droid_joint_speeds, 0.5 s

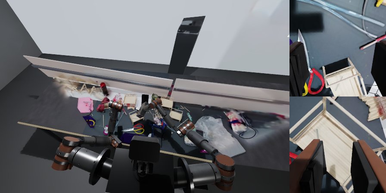R joints -38 100 60 -59 28 77 -29, 526 100 182, 25 46 -85, 95 -29 12, 19. L joints -117 -112 106 -118 30 138 -118, 434 299 222, 20 6 -98, 94 27 21, 46. Camera -130 -2 1259, 63 4 -78, 11 -99 3

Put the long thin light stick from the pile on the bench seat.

[-0.19, -0.14, 0.15, -0.05, -0.23, -0.14, 0.46, 0.73, 0.00, 0.00, 0.00, 0.00, 0.00, 0.00, 0.00, 0.36]
